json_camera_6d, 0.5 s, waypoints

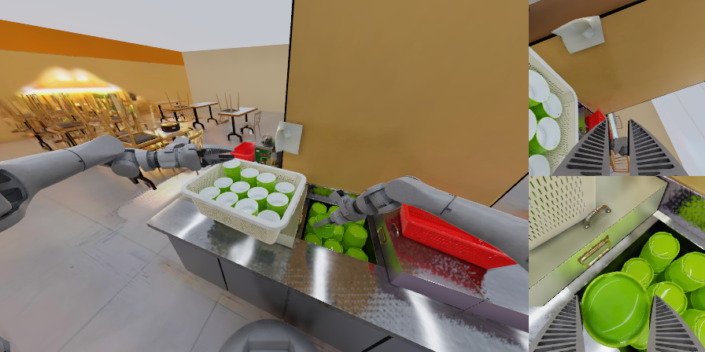R 306 234 762, -20 49 85, 92 -21 34, 106. L -131 -88 585, 96 -12 24, 12 -62 -77, 28. Base. Camera 729, 0 -84 -54
{"right": {"position": [0.306, 0.234, 0.762], "rotation": [-0.349, -0.842, 0.411, 0.917, -0.215, 0.337], "gripper": 0.106}, "left": {"position": [-0.131, -0.088, 0.585], "rotation": [-0.241, -0.772, 0.588, 0.116, -0.624, -0.773], "gripper": 0.028}, "base": [0.000, 0.000, 0.000]}

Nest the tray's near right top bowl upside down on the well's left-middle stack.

{"right": {"position": [0.298, 0.261, 0.783], "rotation": [-0.345, -0.844, 0.410, 0.917, -0.210, 0.339], "gripper": 0.101}, "left": {"position": [-0.131, -0.092, 0.583], "rotation": [-0.243, -0.776, 0.582, 0.113, -0.619, -0.778], "gripper": 0.030}, "base": [0.000, 0.000, 0.000]}
